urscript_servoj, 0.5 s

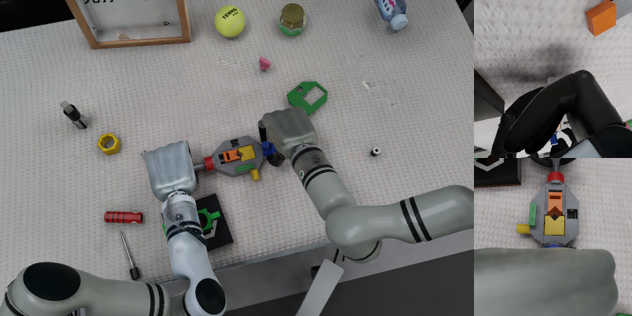R joints 55 -110 22 -90 -17 75 -62, 409 -63 13, -4 49 -87, 100 7 0, 28, tips -16 97 109, -32 121 134, -29 87 77, -41 86 60, -60 81 54. L joints -58 -119 -10 -83 21 90 47, 404 94 12, 19 -50 -85, 98 6 18, 12, tips 14 97 106, 40 108 135, 36 84 80, 49 85 63, 64 81 53. Camera 154 62 770, 31 -8 -95, -22 -98 0
servoj([0.9518, -1.9212, 0.3885, -1.5689, -0.2986, 1.3019, -1.0885]) # right
rq_move(187) # right
set_thumb([-0.016, 0.097, 0.109]) # right
set_index([-0.032, 0.121, 0.134]) # right
set_middle([-0.029, 0.087, 0.077]) # right
set_ring([-0.041, 0.086, 0.060]) # right
set_little([-0.060, 0.081, 0.054]) # right
servoj([-1.0070, -2.0732, -0.1784, -1.4429, 0.3652, 1.5780, 0.8217]) # left
rq_move(225) # left
set_thumb([0.014, 0.097, 0.106]) # left
set_index([0.040, 0.108, 0.135]) # left
set_middle([0.036, 0.084, 0.080]) # left
set_ring([0.049, 0.085, 0.063]) # left
set_little([0.064, 0.081, 0.053]) # left

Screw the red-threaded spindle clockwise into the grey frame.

servoj([0.9518, -1.9212, 0.3885, -1.5696, -0.2994, 1.2987, -1.0889]) # right
rq_move(255) # right
set_thumb([-0.016, 0.097, 0.110]) # right
servoj([-1.0329, -1.9304, -0.1965, -1.5604, 0.2957, 1.4333, 0.8680]) # left
rq_move(189) # left
set_thumb([0.015, 0.096, 0.108]) # left
set_index([0.041, 0.111, 0.136]) # left
